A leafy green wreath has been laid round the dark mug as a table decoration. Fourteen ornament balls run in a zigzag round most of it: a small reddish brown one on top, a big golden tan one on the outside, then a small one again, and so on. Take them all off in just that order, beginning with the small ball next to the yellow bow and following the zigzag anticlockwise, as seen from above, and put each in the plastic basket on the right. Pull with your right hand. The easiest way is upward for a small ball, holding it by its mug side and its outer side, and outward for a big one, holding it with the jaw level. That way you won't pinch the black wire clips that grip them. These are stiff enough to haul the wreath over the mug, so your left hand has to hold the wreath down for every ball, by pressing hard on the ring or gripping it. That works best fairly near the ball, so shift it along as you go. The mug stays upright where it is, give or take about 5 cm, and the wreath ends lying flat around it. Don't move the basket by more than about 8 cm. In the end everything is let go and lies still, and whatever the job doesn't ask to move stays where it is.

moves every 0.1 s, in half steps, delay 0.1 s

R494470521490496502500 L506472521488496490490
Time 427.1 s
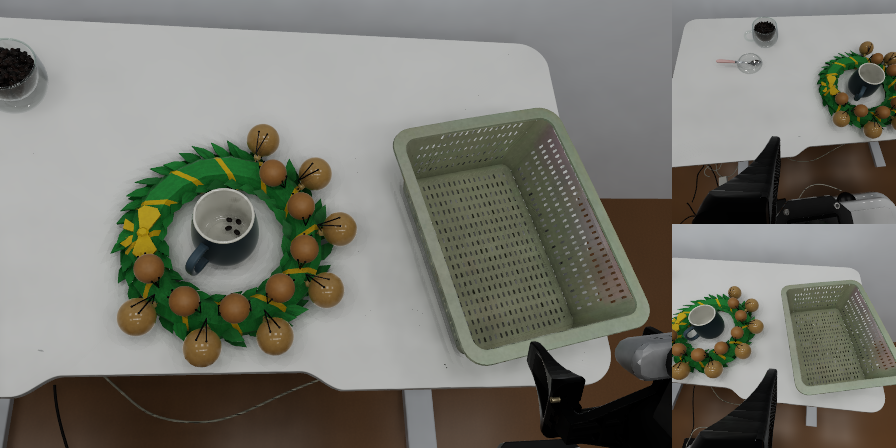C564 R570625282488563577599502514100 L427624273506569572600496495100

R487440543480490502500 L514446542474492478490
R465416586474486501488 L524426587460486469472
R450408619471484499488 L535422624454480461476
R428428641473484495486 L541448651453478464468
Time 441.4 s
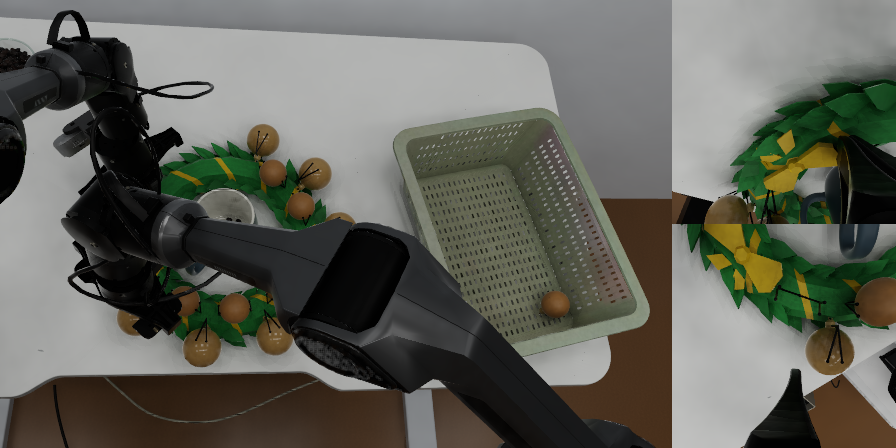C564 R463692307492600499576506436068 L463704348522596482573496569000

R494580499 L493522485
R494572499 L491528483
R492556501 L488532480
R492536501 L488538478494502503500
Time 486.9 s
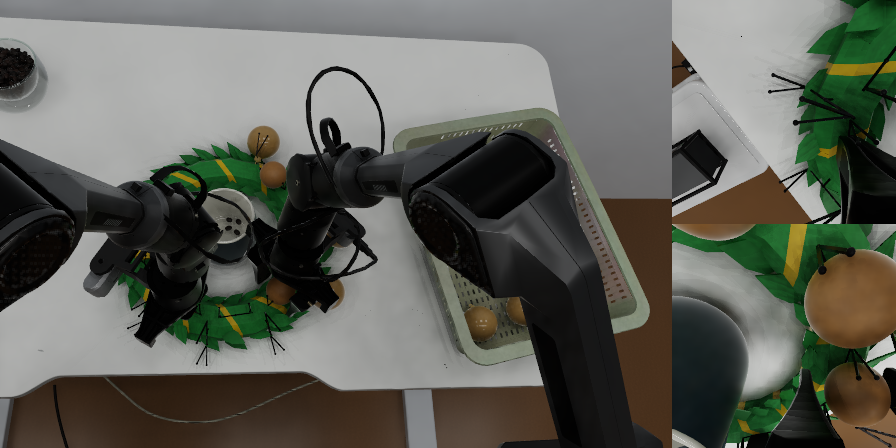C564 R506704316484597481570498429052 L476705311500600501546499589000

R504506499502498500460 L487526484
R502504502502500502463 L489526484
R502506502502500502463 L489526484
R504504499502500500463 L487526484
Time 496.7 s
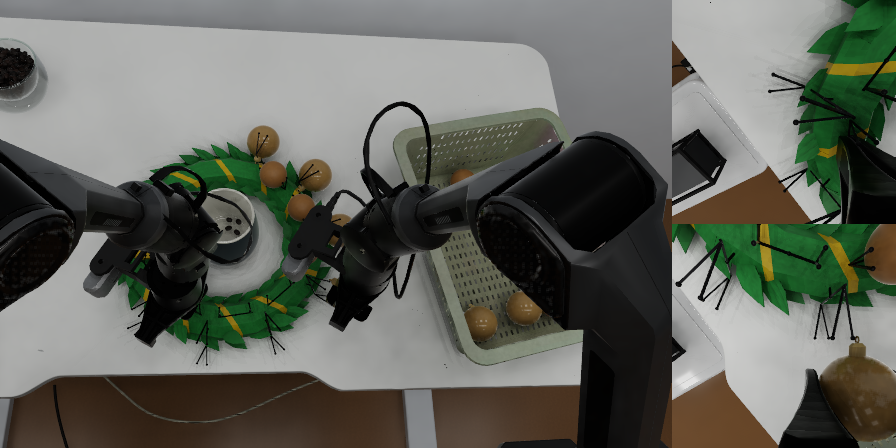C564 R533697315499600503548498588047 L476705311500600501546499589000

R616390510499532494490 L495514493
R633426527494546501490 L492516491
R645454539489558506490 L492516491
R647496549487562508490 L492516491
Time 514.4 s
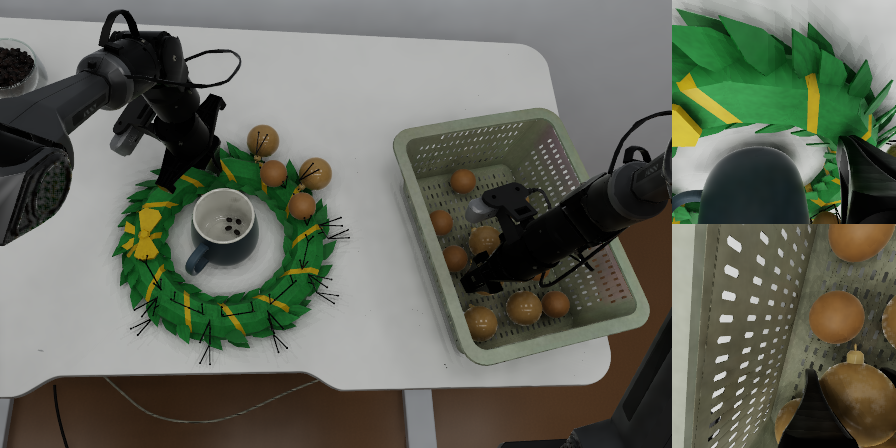C564 R577706324470596499586527544047 L482704363532595503543483589000

R496506489 L499522492
R496502489 L499522492
R496502487 L499522492
R496502487 L499522492
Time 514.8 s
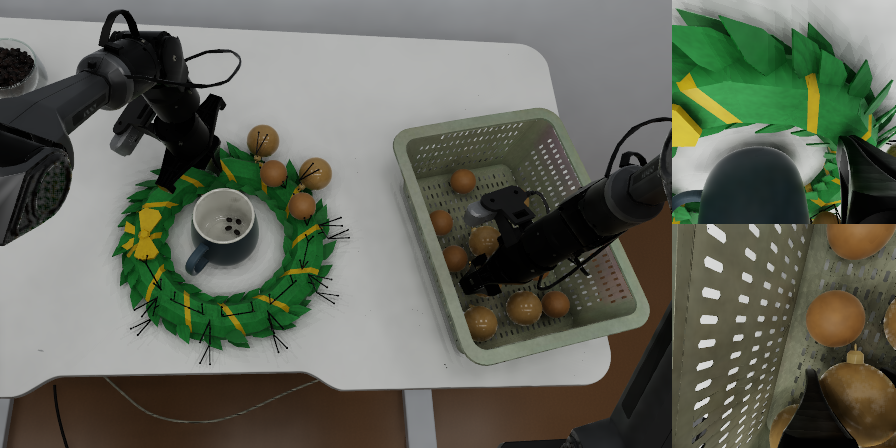C564 R577707324471596500586526544047 L482704363532595503543483589000

R498500488 L499522492
R499500492 L499522492
R497500496 L499522492
L499522492
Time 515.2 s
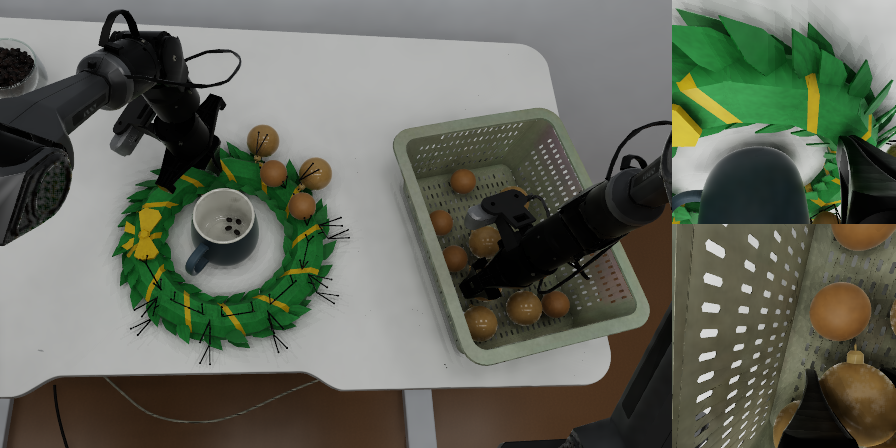C564 R577707322470595499586527543047 L482704363532595503543483589000

L499522492
L497522492
L499522492
L499522492
L499522492
L499522492
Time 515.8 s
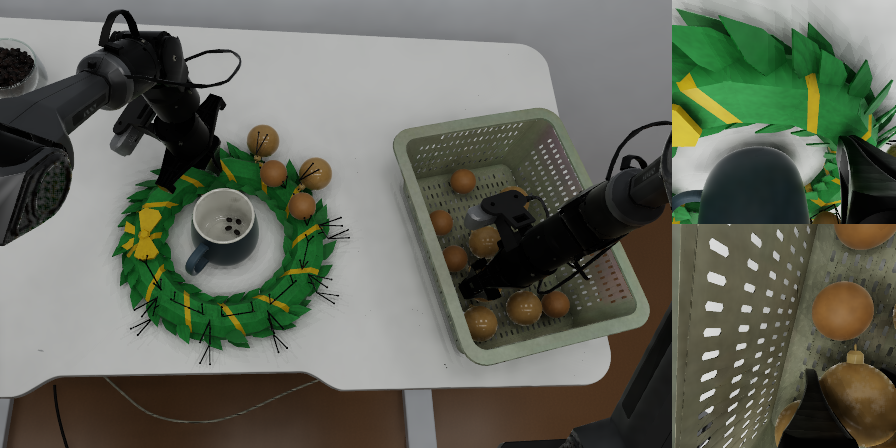C564 R576707322470595499586528543047 L482704363532595503543483589000

R500498500500500500514 L499522492
R500496500500500500513 L499522492
R497464509500502498511 L499522492
R497432517 L499522492
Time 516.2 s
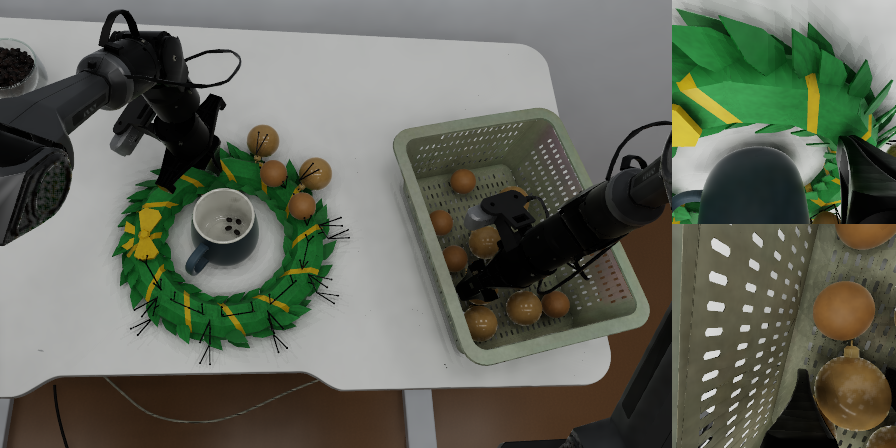C564 R576707322469595499586528543058 L482704363532595503543483589000

R489392530501502494500 L499522492
R481370540502498489500 L499522492
R456378547503500483500 L499522492
R433396547502500479500 L499522492
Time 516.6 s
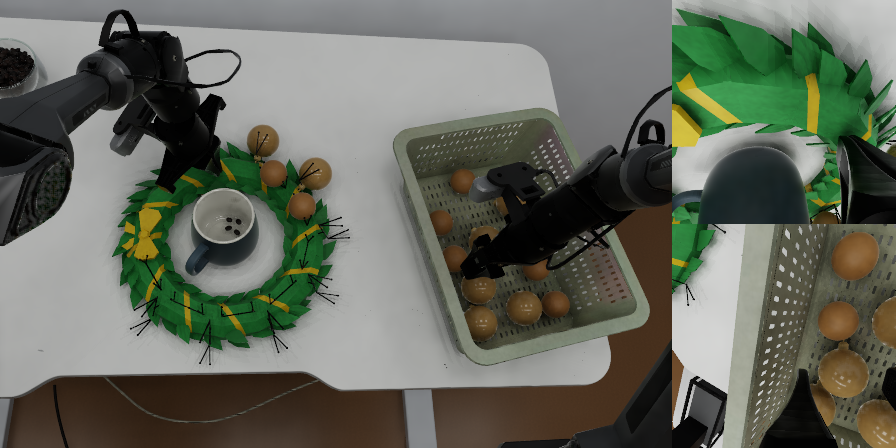C564 R574691326472596498587526542058 L482704363532595503543483589000

R397426547504502477500 L499522492
R373446549506504475500 L499522492
R355468553506506475500 L499522492
R349484556508506474500 L499522492
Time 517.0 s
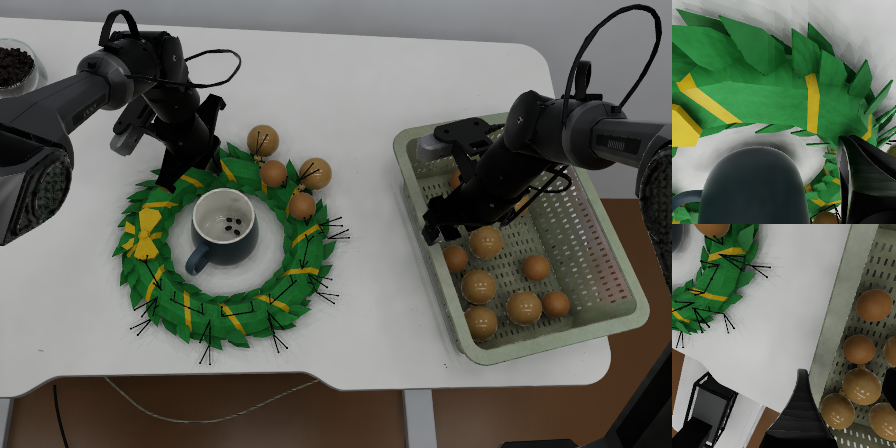C564 R556681333484599498589516542058 L482704363532595503543483589000

R349506556506506479500 L499522492
R353522553505506481500 L499522492
R365528551503506485500 L499522492
R375530549502506489500 L497522492
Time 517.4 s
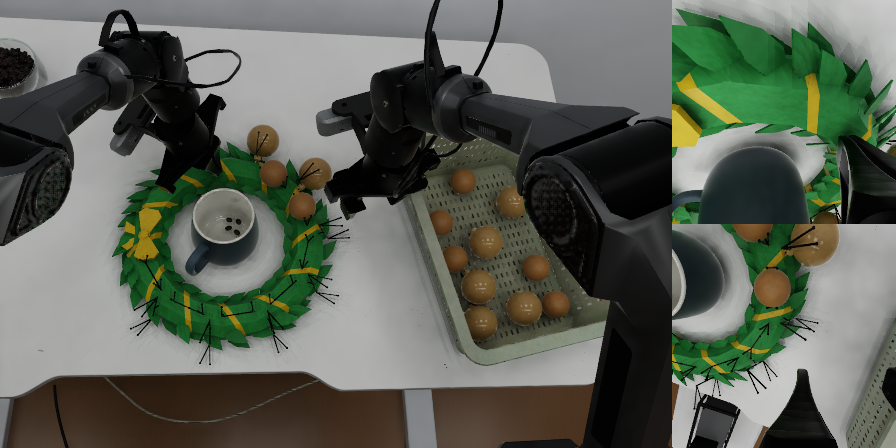C564 R531683341496600499591504541058 L482704363532595503543483589000

R400524542503504493500 L499522492
R421518535 L499522492
R456506524 L499522492
R479498516 L499522492
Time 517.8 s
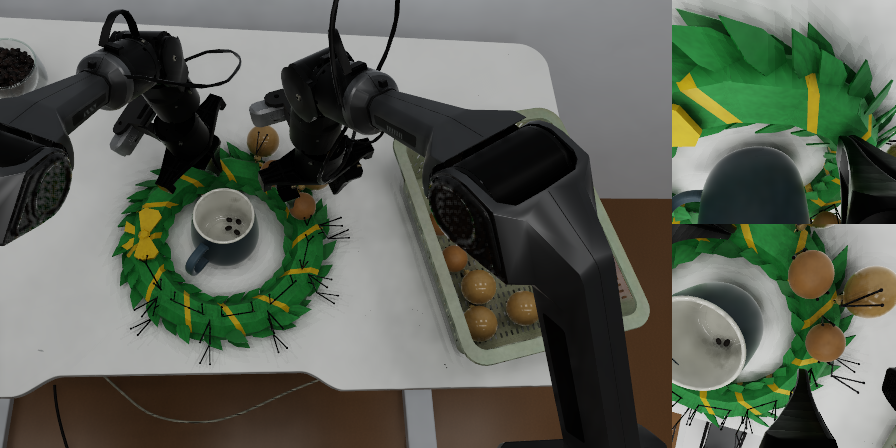C564 R515689346500600498592501540058 L482704363532595503543483589000

R492492512 L499522492
R496492513 L499522492
R496492513 L499522492
R496492511 L499522492
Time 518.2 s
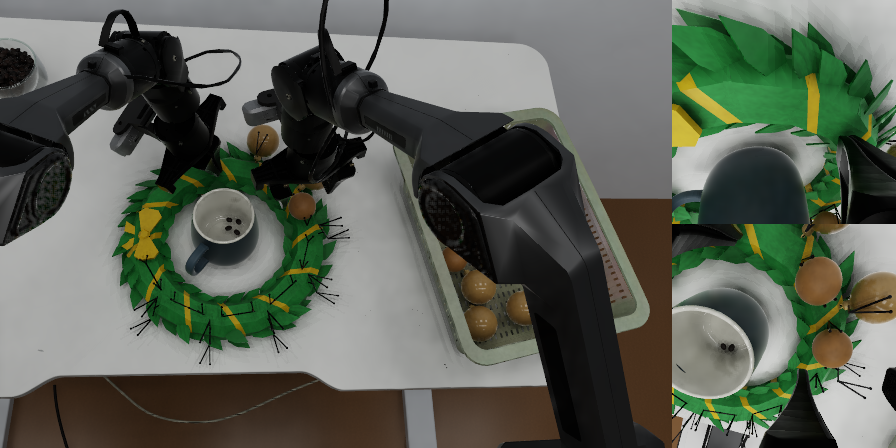C564 R513689346500600498592501539058 L482704363532595503543483589000

R496494509 L499522492
R497496507 L499522492
R497496505 L499522492
R496496503 L499522492
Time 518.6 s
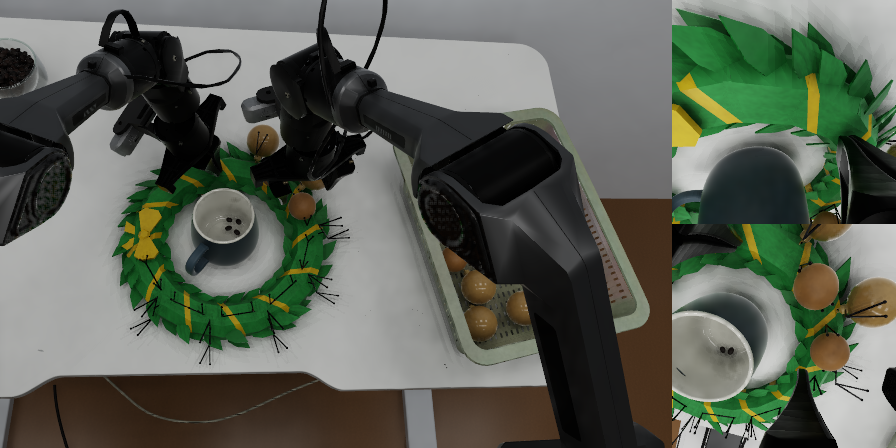C564 R513689347500600499592500539058 L482704363532595503543483589000

R498498502 L499522492
L499522492
L499522492
L499522492
R502520502 L499522492
R505540503 L499522492
R505564503 L499522492
R507580503 L499522492
R506574501 L494532487
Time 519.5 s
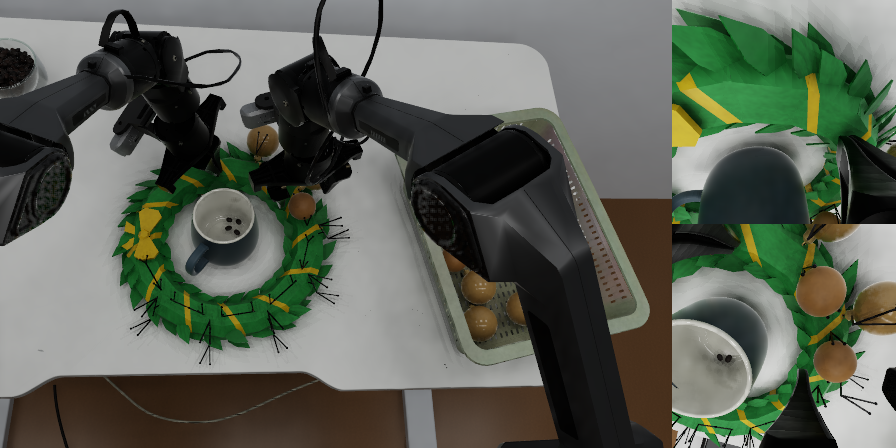C564 R513694348500600500592500539058 L482704363532595503543483589000

R504560501 L491540481495502505500
R505540503 L488550476491502508500
R503528506 L484558470489502508500
R503516506502500502491 L481566465487502508500
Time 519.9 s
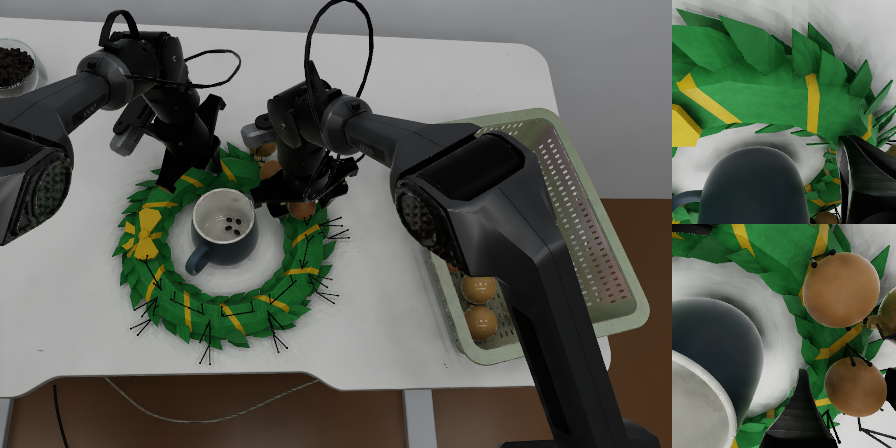C564 R513703347501600499592500540058 L482704363532595503543483589000

R505510505500500500491 L478574459486504511500
R505508503500502500460 L481572461488504510500
R506508501500502500460 L481572461488502510500
R506506499500500500463 L481572461487502508500
